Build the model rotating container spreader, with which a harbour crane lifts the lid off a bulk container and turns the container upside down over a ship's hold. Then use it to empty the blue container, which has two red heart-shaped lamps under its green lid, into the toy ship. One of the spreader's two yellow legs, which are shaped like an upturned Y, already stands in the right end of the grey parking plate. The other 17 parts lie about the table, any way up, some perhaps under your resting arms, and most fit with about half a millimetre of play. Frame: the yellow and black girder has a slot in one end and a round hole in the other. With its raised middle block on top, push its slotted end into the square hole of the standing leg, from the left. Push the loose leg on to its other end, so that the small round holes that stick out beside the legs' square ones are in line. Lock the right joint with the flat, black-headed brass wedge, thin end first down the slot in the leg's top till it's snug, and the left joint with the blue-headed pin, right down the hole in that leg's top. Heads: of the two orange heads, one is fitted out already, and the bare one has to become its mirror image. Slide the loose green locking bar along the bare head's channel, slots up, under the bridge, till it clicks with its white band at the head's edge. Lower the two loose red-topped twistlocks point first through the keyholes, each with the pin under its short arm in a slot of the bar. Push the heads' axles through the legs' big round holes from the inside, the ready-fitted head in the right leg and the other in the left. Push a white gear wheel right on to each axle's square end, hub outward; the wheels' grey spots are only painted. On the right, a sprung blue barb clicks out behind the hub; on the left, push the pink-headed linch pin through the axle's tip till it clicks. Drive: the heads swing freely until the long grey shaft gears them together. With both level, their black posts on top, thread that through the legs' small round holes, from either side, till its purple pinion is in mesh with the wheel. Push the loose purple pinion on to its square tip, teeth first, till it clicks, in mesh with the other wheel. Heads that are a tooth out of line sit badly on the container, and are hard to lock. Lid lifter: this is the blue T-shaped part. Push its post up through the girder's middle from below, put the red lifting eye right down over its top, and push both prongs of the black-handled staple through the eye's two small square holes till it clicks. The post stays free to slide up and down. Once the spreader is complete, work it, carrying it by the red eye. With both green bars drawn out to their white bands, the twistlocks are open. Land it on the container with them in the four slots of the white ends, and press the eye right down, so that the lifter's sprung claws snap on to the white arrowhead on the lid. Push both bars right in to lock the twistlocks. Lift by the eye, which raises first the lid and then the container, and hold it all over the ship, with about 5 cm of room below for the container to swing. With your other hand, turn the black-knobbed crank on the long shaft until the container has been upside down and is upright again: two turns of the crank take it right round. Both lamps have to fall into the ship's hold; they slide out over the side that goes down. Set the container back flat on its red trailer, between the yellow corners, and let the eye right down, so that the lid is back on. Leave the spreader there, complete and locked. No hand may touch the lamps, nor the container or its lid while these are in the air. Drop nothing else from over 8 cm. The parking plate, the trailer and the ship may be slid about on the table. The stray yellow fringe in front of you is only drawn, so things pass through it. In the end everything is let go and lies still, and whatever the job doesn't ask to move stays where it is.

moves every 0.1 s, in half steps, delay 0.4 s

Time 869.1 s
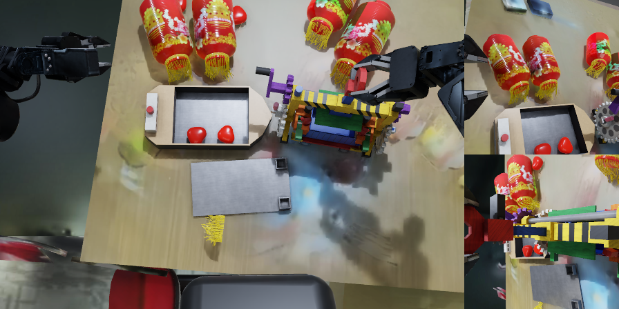C577 R554708337430570513484503401050e620657250 L430718356550575543499550413032e384671249

R502516498
R501518496
R503518495
R503520495
R503522493
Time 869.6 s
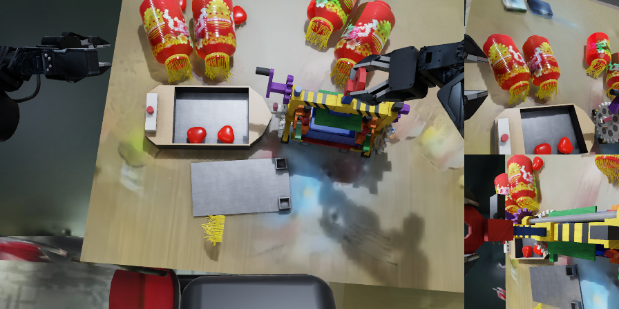C577 R554709337430570513484503401050e620657250 L430718356550575543499550413032e384671249

R503524493
R503524493
R505524493
R505524493
R502524491494502499490
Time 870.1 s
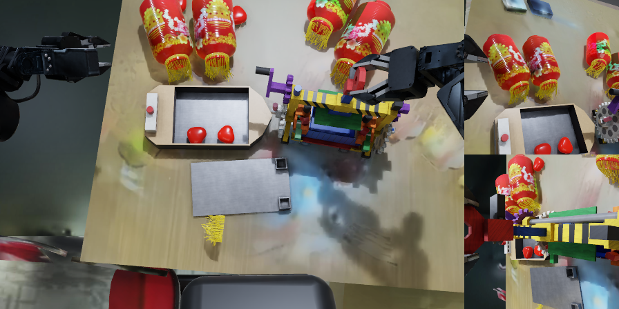C577 R554709338430570514484504401050e620657250 L430718356550575543499550413032e384671249

R502524491494502499490
R502524491
R504522491
R504520491
R505520493
R505520493
